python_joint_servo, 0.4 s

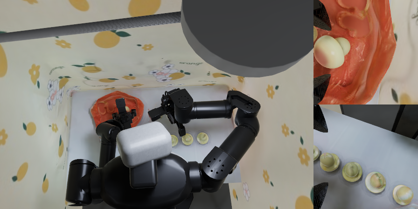R joints -74 -46 92 -133 2 65 97, 234 -154 180, -43 -8 -90, 82 37 -43, 92. L joints 6 1 -10 -121 46 69 57, 402 140 40, 55 12 -83, 14 -99 -4, 82. Camera 6 -47 1377, 30 -1 -95, -7 -100 -1
right.servo_j([-1.300, -0.802, 1.608, -2.326, 0.037, 1.131, 1.695])
right.gripper.move(0.092)
left.servo_j([0.112, 0.020, -0.178, -2.112, 0.796, 1.200, 1.002])
left.gripper.move(0.082)

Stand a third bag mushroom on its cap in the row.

left.servo_j([0.065, 0.121, -0.244, -2.013, 0.888, 1.073, 1.036])
left.gripper.move(0.049)
